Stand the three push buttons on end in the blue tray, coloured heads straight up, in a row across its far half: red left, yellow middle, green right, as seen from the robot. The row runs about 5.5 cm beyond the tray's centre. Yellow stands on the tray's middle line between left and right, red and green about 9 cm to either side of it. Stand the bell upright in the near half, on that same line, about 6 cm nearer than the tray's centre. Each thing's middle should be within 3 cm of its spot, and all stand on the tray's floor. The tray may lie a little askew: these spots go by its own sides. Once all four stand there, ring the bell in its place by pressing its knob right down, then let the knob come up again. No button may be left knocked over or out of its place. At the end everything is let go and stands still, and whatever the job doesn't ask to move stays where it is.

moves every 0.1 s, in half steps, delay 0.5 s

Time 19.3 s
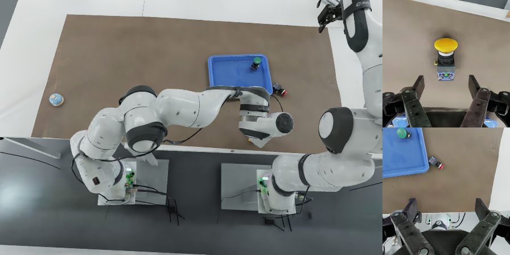C571 R630676404501600493600498492089e610639296 L574766340496596527401499488071e461667316

L503548512
L503568516
L507570518
L511564517
L515544515
L517526513
L517514511506500498500
L517510511508500497500
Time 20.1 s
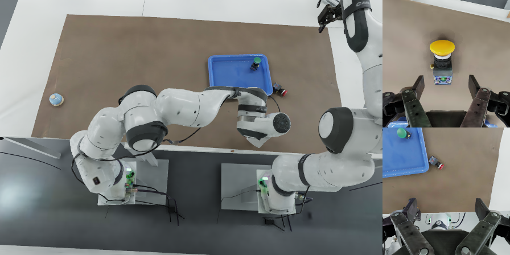C571 R630676404501600493600498492089e610639296 L572770341495596526401499488071e461667317

L517510511508502497500
L514510507
L512506503502500500460
L510502503502500500460
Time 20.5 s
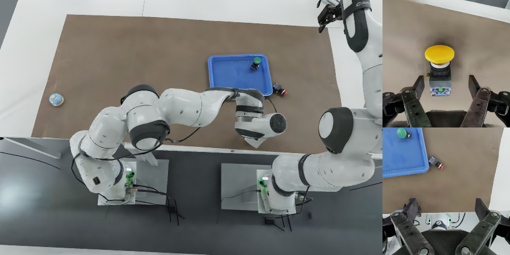C571 R630676404501600493600498492089e610639296 L571776341495597525401498487071e462669318

L506498504500500500460
L502498502500500502460
L498498500500500502460
L496498500500500502466
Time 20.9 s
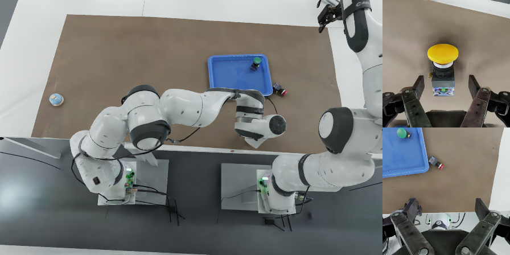C571 R630676404501600493600498492089e610639296 L573777342496596527401500488071e462670318

L496498500500500502466
L496498500500500502466
L496498500
hold
